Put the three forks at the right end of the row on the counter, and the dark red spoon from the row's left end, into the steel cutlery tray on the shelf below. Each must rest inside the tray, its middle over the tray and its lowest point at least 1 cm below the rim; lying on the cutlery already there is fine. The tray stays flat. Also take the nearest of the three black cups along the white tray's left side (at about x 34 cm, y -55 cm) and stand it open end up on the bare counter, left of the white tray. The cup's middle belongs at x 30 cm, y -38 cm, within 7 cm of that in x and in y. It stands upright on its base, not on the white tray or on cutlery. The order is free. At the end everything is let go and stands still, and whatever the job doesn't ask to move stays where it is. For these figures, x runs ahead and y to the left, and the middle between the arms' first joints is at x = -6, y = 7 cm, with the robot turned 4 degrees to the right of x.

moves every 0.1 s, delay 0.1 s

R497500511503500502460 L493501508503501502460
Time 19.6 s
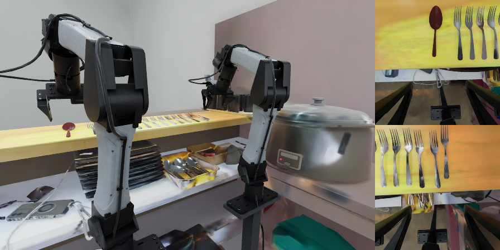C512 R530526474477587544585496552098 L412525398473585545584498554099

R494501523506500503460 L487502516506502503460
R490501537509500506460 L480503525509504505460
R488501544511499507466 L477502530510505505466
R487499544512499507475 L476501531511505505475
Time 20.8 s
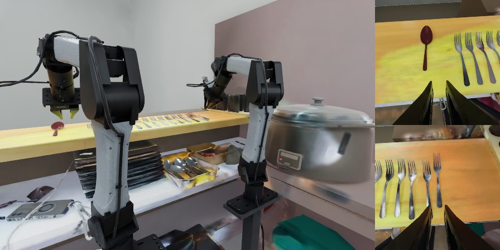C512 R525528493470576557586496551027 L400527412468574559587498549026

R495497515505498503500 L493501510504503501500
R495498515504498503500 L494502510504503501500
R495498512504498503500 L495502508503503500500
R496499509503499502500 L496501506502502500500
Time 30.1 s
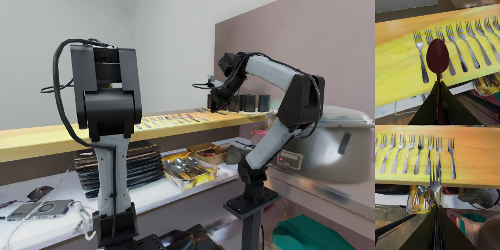C512 R526527456461574556579496561007 L430529422479572566594497533007

R510529473494503495494 L528509491497495499494
R509539470493502495494 L537511491496496499494
R508542478494503495494 L540510490496496500494
R507544490495505496494 L536508489497495500494
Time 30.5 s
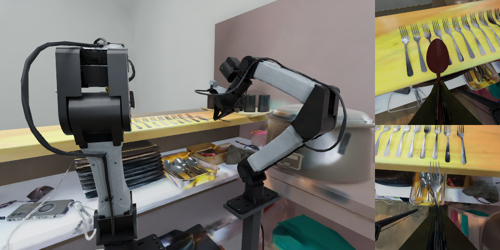C512 R528535445461576552578497563007 L443529420482573566595496530007

R505547499496505496494 L533509489496494500494
R502532504499504497494 L519509490497493501494
R496527509502503500494 L519509490497493501494
R491527514505503502494 L523508491497493502494
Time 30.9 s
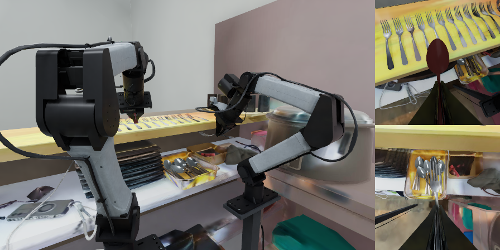C512 R530549442466581547579497561007 L456530419485574565596495528007

R489536517505504502494 L532507491497495502494
R491525514504503502494 L521506493498494502494
R486519520508504505494 L518504495498492502494
R482518525511504507494 L521503495499492502494
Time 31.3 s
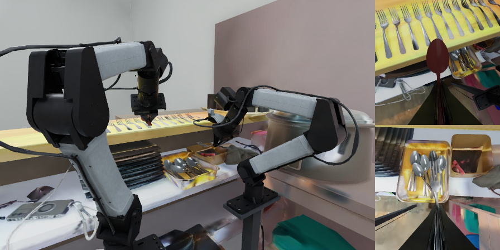C512 R528561445467581548579497561007 L467532416487576564597495526007

R479527528512505508494 L531502495499495502494
R483517524510505507494 L521503496499494502494
R480512527512505508494 L505502498500493503494
R477511531514505509494 L494501499501492504494
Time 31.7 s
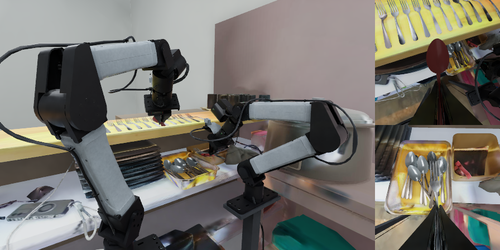C512 R524571449464577554581496559007 L478532415489577562597494525007

R475522532514505509494 L492500500501494504494
R481515526511505507494 L492500500501495504494
R481509527511505508494 L494501500500496504494
R481502528512504509494 L494501500500496504494
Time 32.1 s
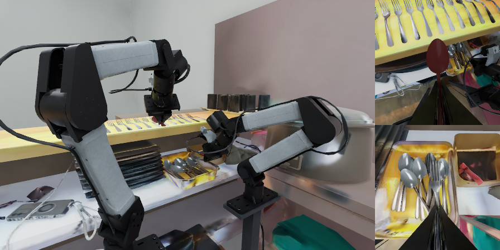C512 R519581455463572559582495557007 L477532415486577562596495528007

R482507525510504508494 L495501500500497503494
R486507521509504506494 L498501501
R488503519508503506494 L499500501
R490500517507503506494
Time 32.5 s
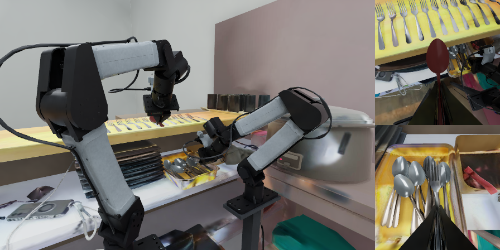C512 R515587460462568563583496555007 L475532415482576562595497531007

R491499515506503505494
R493501512505502503494
R495502510504502502494
R496503509503502502494
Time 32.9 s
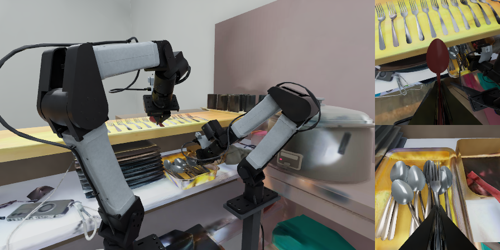C512 R512588463460565565583496555007 L475533415482576562595497531007

R497504509503502502494
R498504508503502501494
R499502506502502501494
R499499505502502501494
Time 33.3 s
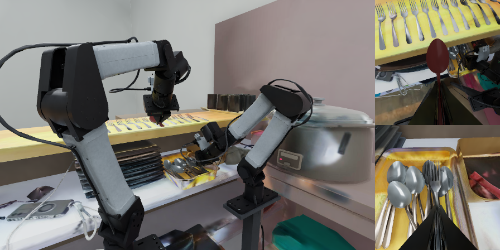C512 R511590464460564565584496555007 L475532415482576562595497531007

R500499504502502501494
R501500503
R501500503
R501501502
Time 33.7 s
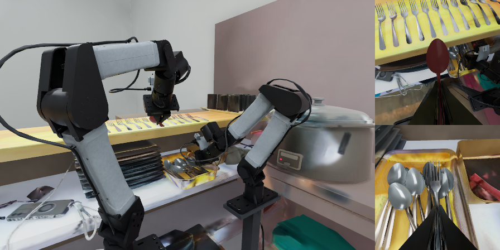C512 R511589465459563566584497555007 L475532415482576562595497531007

R502501502
R502501501
hold
hold
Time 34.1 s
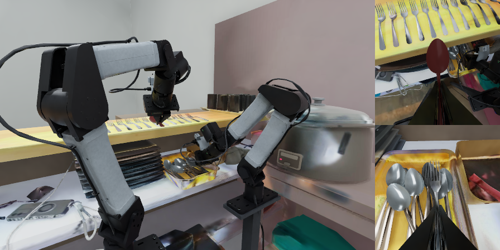C512 R511590465460563567584496554007 L475532415482576562595497531007

hold
hold
hold
hold
R500501500500500500520
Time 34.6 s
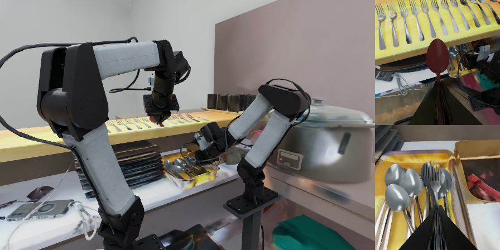C512 R511590466461563567585496553007 L475532415482576562595497531007

R500501500500500500520
R500500500500500500515
hold
hold
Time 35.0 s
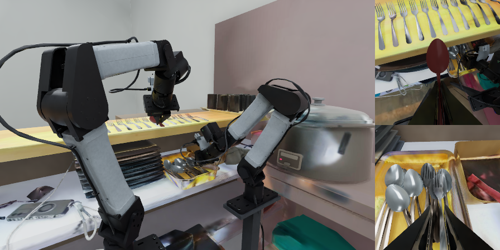C512 R511590466461562568585496553025 L476532415482576562595497531007

hold
R506491493499500499500
R512481488498500499500
R519471482497500498500
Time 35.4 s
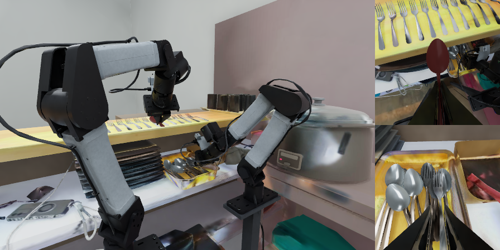C512 R512588465461562568585496553025 L476532415482576562595497531007

R522469479495499496500
R522472477493499494500
R523474479491499493500 L504509502
R522473480489500492500 L507518503499500500494
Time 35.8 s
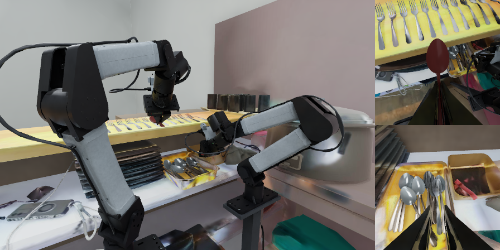C512 R517576461460560569585497552025 L476532415482576562595497531007

R521469483490500493500 L510527505
R516465489491500494500 L513537506497499500494
R514464493492500494500 L516542509497499499494
R511463497492500495500 L518545511497498498494
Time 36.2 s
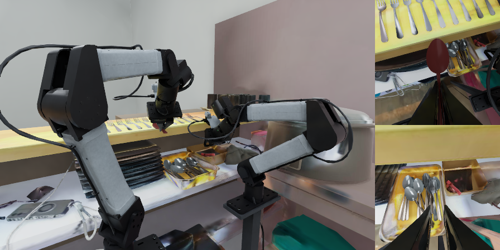C512 R522563459465564568587497549025 L478540416482578560595499530007

R507473497493499495500 L514536510499498498494
R507472497494499496500 L514534513501497498494
R507469498494500496500 L513535516502497498494
R508459501495501497500 L514541519502496499494
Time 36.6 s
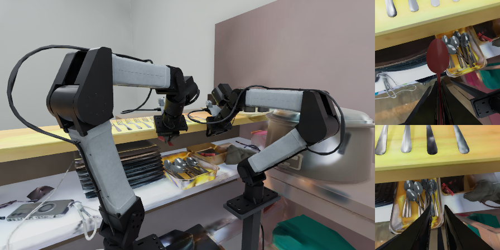C512 R525553460469569565589496546025 L483551419482580558595499530007

R506466500496500498500 L510534516502496499494
R505469502495499498500 L509531521506495501494
R504472505494499497500 L506529526509493502494
R503464511495500497500 L505534530511491504494
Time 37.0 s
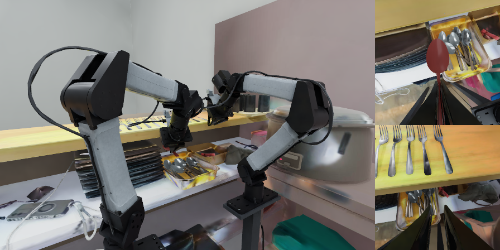C512 R526541463472571565590496543025 L486562424481579558595498533007

R501470508496499498500 L502529525509491504494
R498479513497495499500 L501526526511491504494
R496484518498491499500 L501524529513490504494
R492481528500488500500 L501529532513489505494
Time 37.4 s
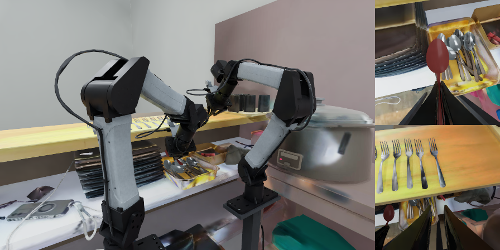C512 R527533470475574563591496541025 L488571433475575562592499538007

R490483522501488501500 L499526525510491505494
R486484524502486502500 L497524522510492504494
R485484525504486503500 L495519520510493503494
R484483529504487503500 L494520519509493503494
